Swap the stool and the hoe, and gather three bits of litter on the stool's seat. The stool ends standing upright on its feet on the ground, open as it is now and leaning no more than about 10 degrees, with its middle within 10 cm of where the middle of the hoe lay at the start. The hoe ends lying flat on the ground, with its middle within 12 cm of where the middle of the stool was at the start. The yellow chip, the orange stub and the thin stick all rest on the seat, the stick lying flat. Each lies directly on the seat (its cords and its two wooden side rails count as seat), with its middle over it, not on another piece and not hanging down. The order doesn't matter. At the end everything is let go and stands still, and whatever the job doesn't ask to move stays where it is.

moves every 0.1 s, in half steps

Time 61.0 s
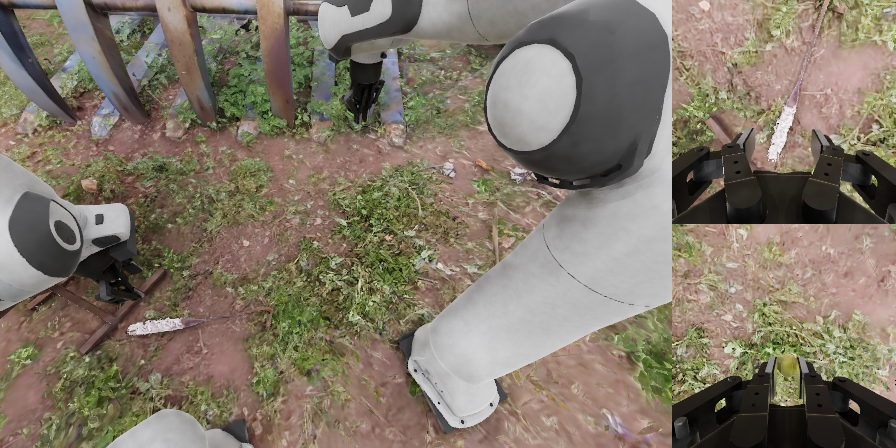C557 R517618412500600500574500567018e556529301 L395634303500600501544500410052e456529209

L387380522499468502500
L373396530498468499500
L362410538498468499500
L367440543497472496500
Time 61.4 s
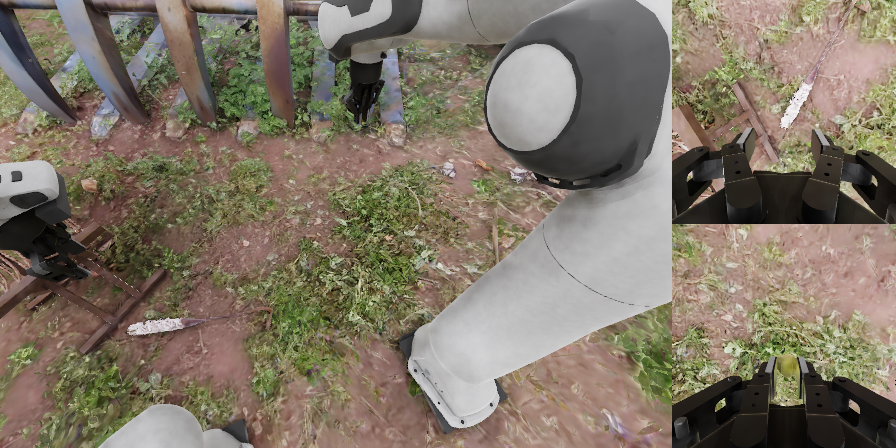C557 R517618412500600500574500567018e556529301 L379615305497600502558503418052e455528212

L375464545496476495500
L384480545495480493500
L409494536495486493500
L410494535496486495500
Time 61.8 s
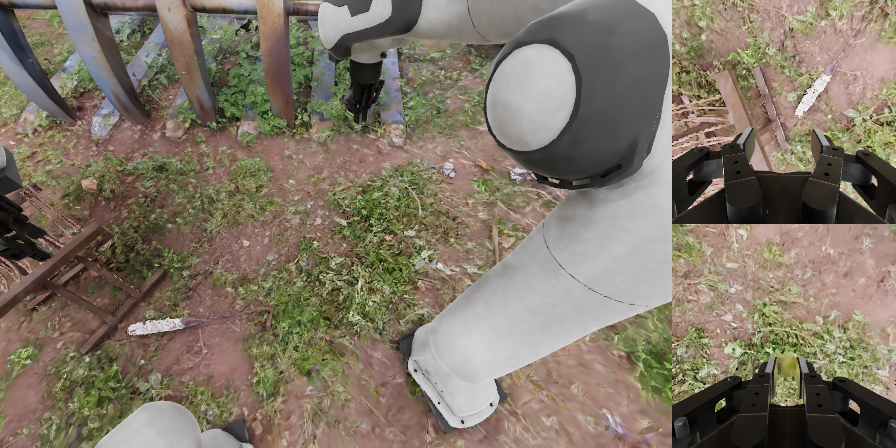C557 R517618412500600500574500567018e556529301 L365610310499600501566502425052e445526221

L405494535497486496500
L397490534498484499500
L411492528498488499500
L406494530497488498500
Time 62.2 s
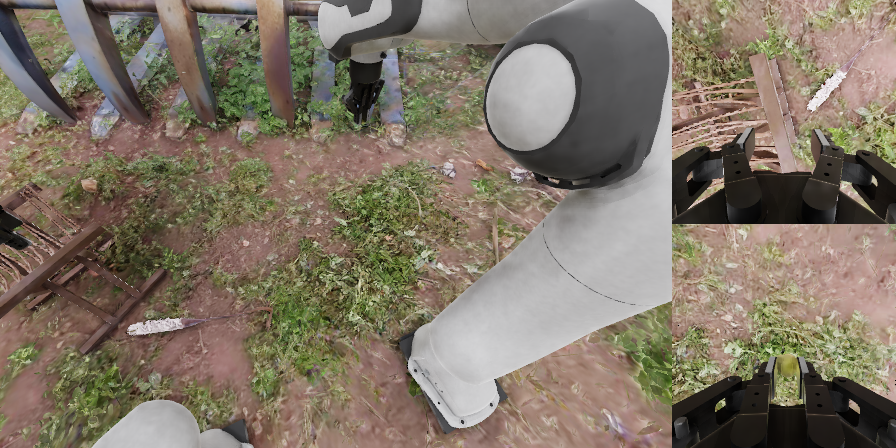C557 R517618412500600500574500567018e556529301 L355607314499600501571502430052e436525227

L402494533497486496500
L393492537497484496500
L406496530497486496500
L400498532497486496500
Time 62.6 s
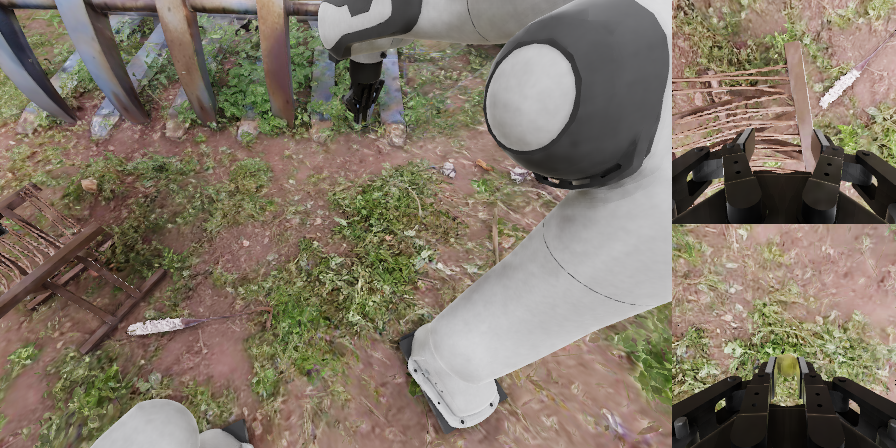C557 R517618412500600500574500567018e556529301 L344605318499600501576501435052e427526232

L397498532498486499500
L389494535498484499500
L406498530498488499500
L403498531499488497500
